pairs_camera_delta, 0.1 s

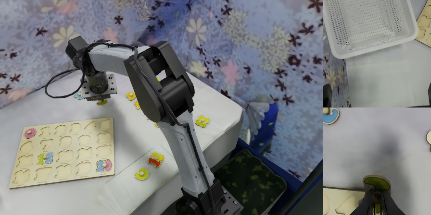R -197 -34 871, -10 37 92, 97 -17 18, 10. L -453 153 395, -29 31 90, 79 -45 41, 98. Camera 707, 0 -67 -74

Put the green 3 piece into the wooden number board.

R: position x=-30 y=+18 z=-7 rotation rx=+0.2 ry=+1.5 rz=+0.0 grip=-10 | L: rotation rx=+0.1 ry=+0.0 rz=+0.0
